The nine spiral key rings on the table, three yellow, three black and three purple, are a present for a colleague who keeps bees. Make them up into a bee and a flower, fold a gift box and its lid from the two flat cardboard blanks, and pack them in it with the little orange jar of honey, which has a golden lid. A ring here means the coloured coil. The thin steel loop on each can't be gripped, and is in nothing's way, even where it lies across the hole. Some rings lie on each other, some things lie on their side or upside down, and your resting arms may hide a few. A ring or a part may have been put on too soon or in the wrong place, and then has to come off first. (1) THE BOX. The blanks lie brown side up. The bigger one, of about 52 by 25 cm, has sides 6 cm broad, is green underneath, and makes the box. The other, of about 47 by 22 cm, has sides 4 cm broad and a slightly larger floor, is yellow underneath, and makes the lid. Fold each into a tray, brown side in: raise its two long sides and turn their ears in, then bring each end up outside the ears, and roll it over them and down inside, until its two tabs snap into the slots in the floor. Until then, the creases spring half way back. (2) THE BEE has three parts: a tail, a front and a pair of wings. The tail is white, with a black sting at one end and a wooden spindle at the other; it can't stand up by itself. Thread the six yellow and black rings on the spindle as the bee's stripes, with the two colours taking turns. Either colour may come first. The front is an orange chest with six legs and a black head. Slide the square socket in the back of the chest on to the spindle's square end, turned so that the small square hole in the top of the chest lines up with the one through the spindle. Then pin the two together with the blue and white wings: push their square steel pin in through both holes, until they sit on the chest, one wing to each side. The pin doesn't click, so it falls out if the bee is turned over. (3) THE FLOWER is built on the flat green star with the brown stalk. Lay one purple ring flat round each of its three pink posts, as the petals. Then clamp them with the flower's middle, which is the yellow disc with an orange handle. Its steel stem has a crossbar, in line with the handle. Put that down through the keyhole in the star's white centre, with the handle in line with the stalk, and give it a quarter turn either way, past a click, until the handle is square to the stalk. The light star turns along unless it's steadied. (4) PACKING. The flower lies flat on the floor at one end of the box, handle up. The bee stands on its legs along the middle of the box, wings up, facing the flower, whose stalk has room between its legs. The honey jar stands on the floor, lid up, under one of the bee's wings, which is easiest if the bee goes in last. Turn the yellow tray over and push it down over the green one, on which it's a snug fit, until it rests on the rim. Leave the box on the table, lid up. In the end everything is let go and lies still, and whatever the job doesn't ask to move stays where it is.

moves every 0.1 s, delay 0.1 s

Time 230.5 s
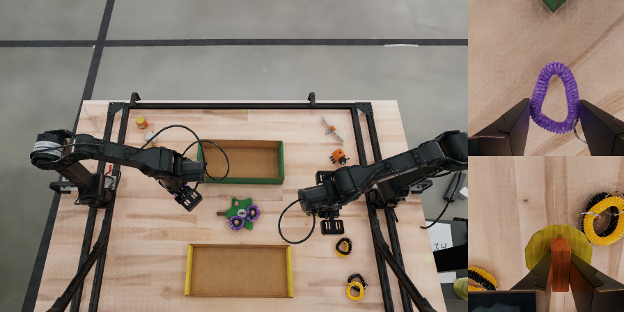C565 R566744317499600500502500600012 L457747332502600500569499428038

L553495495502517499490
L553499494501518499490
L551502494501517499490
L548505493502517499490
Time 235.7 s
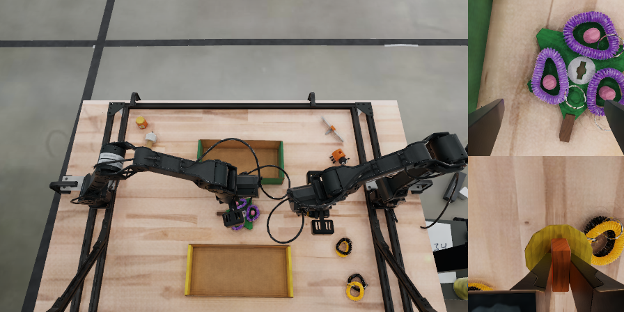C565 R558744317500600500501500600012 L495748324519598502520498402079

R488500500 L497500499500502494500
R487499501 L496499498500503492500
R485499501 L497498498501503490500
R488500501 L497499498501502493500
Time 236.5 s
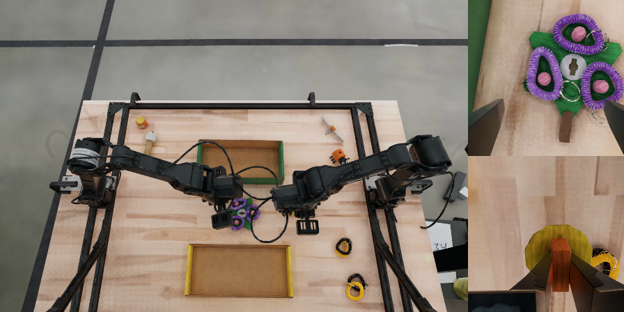C565 R547744317500600500501500600012 L492747322540592501513496401079

R488499501 L496499498500503492500
R486499500 L496498498500503491500
R484499500 L495498498501503490500
R487499500500500499490 L496499498501502492500
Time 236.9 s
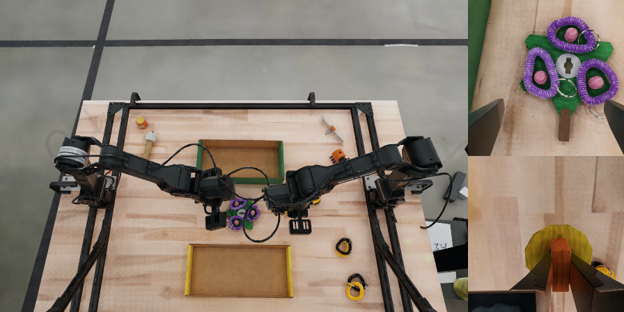C565 R542743317500600500501500600012 L490747321550586500508495400079

R487499501 L496499498500503492500
R487500501 L496499498500503491500
R485500500 L496500498500503491500
R487499500 L497500498501502492500
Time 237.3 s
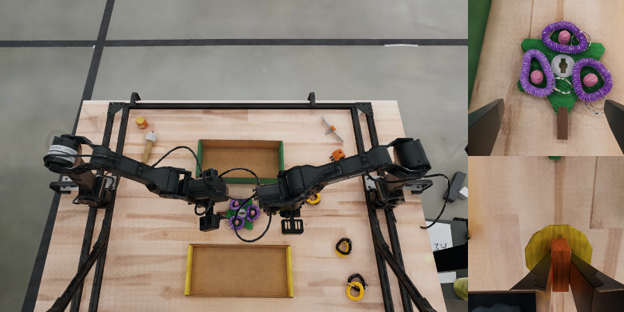C565 R537743317501600500501500600012 L489747321560580498504495400079

R488499500 L497499498501502493500
R486499501 L496500498501503493500
R485500500 L496501498500503492500
R488500500 L497500498500502494500
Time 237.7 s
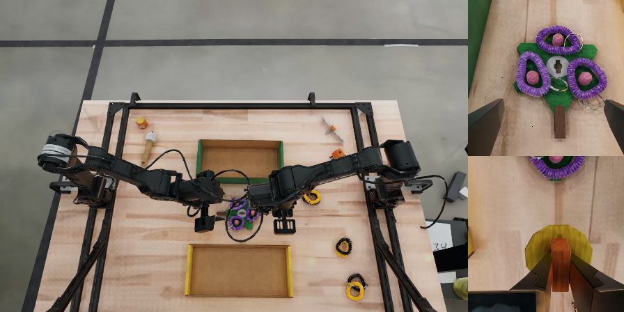C565 R531743317501600500501500600012 L487747320568573497500496400079

R488500500500499500490 L497500498500502495500
R486500501 L498500498500502495500
R484500501 L497501499501502495500
R488500501 L498501499501501496500
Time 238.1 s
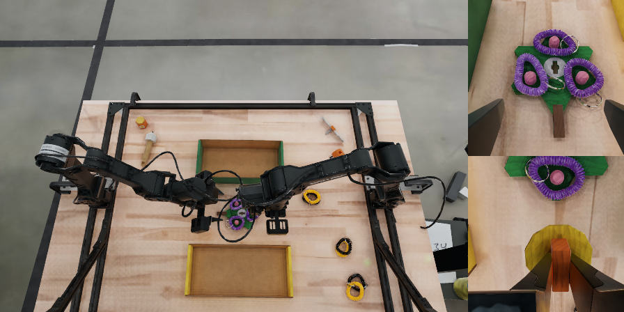C565 R526743317501600500500500600012 L486747319573568495497496400079

R488500500 L498501499500501496500
R487500500 L499501499500501496500
R485501501 L498502499500501496500
R490501501 L499501499500501497500
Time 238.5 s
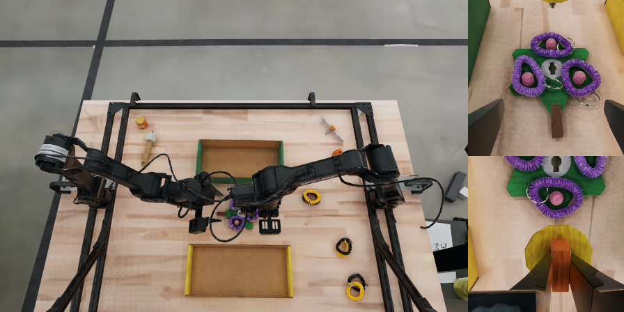C565 R521743317501600500500500600012 L486748319577564494496496400079

R489501500499500499490 L498501499500501497500
R487501500 L498501499500501496500
R485501501 L498502499500502496500
R491501500 L499501500500501497500
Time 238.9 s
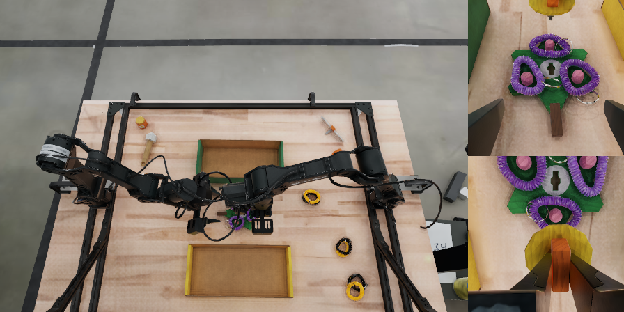C565 R516744317502600500500500600012 L485748319580560493494496400079

R491502500 L499502499501501497500
R490502500 L499502499500501497500
R489502500 L498502499500501497500
R492501500 L498501499
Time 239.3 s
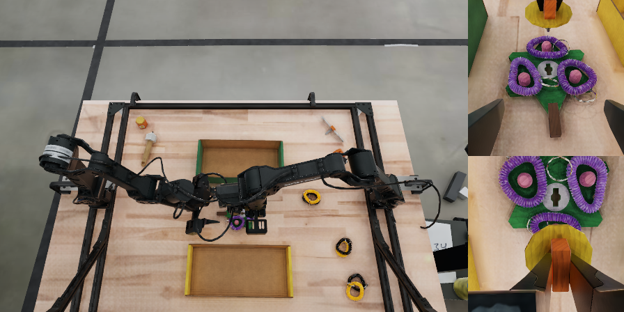C565 R512745317502600500500500600012 L485749318582557492492497400079

R492501500 L499501499501501498500
R492502500 L499502500501501497500
R492503500 L499502500500501496500
R493502500 L499501499
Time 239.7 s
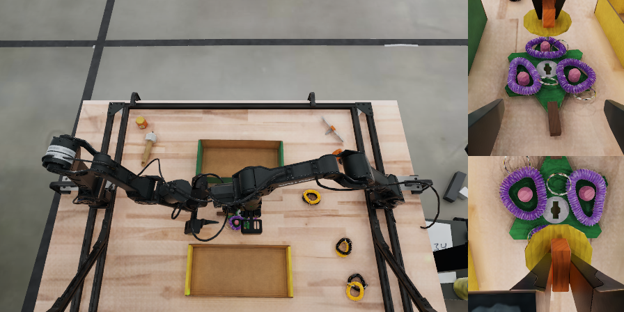C565 R509745317502600500500500600012 L484749318584554491491498400079

R496501500
R496501500500499500490 L499501500500501499500
R496502500 L499502500500501498500
R495502500 L499502500
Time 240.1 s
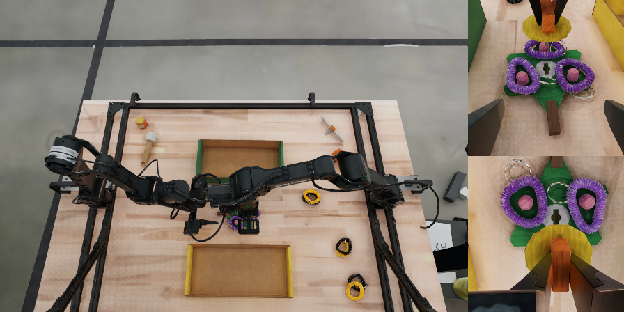C565 R508746317502600500499500600012 L484750318585552490490498401079

R495502500 L499501499501501498500
R494502501 L499502499
R495502501 L499501499500500498500
R496501500 L499502500
